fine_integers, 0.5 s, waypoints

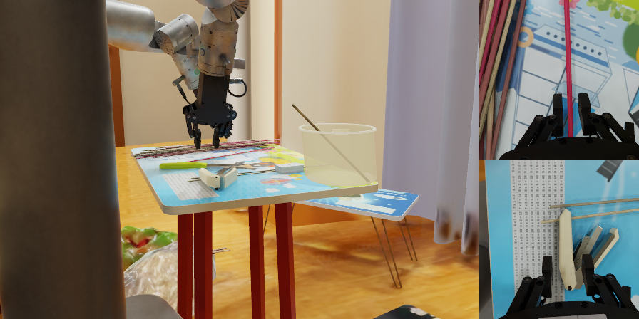R 258 60 87, 8 43 -90, 98 -18 0, 26. L 418 298 61, 49 10 -87, 20 -98 0, 14. Camera -93 -672 205, 49 85 -19, 87 -50 -1
25818,5999,8677,-21566,-17999,-4930,2635,41781,29846,6131,-29726,-2993,-7942,1405

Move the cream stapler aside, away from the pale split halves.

26322,8413,7018,-21365,-18312,-4826,2632,41781,29833,6128,-29737,-3000,-7936,1377
